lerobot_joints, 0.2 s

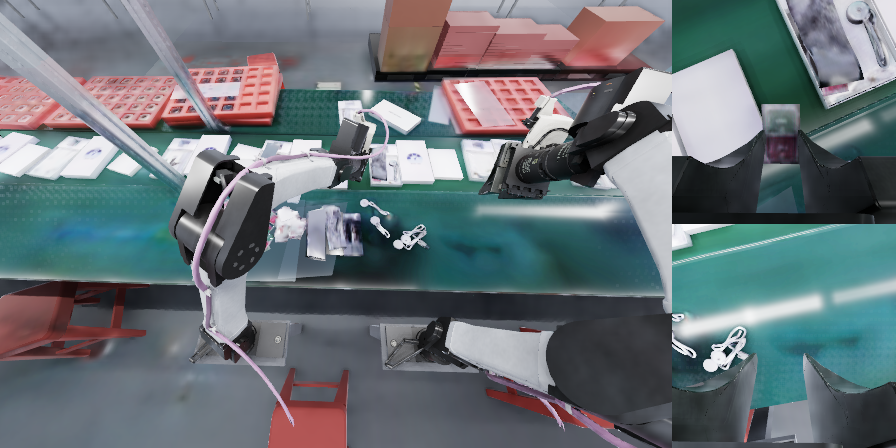R joints -25 88 81 -51 -7 -11, 333 -368 204, 53 -11 -84, -21 -98 0, 42. L joints -31 122 88 -4 -7 -4, 494 -51 89, 73 -31 -61, -40 -91 -2, 30. Camera 53 -1 571, 45 1 -90, 3 -100 0
{"right_j1.pos": -24.9, "right_j2.pos": 87.5, "right_j3.pos": 81.4, "right_j4.pos": -51.5, "right_j5.pos": -7.0, "right_j6.pos": -10.5, "right_grip.pos": 49, "left_j1.pos": -31.5, "left_j2.pos": 122.2, "left_j3.pos": 88.4, "left_j4.pos": -3.9, "left_j5.pos": -6.6, "left_j6.pos": -3.8, "left_grip.pos": 34}

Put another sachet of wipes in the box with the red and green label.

{"right_j1.pos": -24.9, "right_j2.pos": 87.5, "right_j3.pos": 81.4, "right_j4.pos": -51.5, "right_j5.pos": -7.0, "right_j6.pos": -10.5, "right_grip.pos": 49, "left_j1.pos": -35.0, "left_j2.pos": 138.5, "left_j3.pos": 114.6, "left_j4.pos": -12.4, "left_j5.pos": -5.0, "left_j6.pos": -4.2, "left_grip.pos": 30}
